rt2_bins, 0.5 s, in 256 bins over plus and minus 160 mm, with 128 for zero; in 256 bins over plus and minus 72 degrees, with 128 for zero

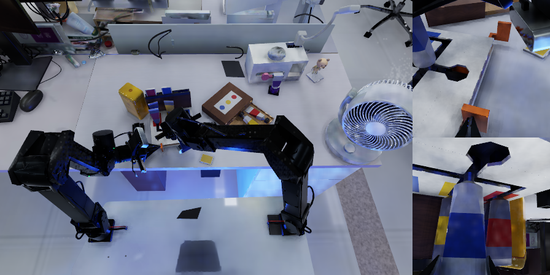R 353 85 100, 70 40 -58, -50 86 -1, 35. L 277 143 36, 36 -86 -35, -92 -39 0, 0. Camera -121 -16 832, 48 -2 -88, -3 -100 1

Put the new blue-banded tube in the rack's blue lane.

0 130 123 127 128 128 127 185 128 128 128 128 128 128 255
